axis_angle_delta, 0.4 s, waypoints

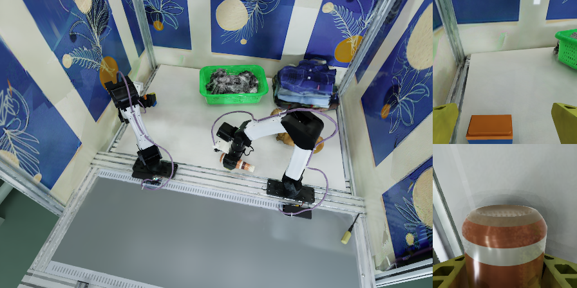R 102 -29 23, 4 19 -98, 98 -21 0, 52. L 382 474 119, 97 -19 -16, -19 -98 0, 85. Camera -502 -85 981, 58 12 -81, 20 -98 0

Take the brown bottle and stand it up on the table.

right position: 0.9 0.4 6.9; rotation: 0.30 0.39 -0.87 22.3; gripper: 1.2
left position: -0.8 -9.4 3.3; rotation: 0.68 0.10 -0.73 20.7; gripper: 8.6
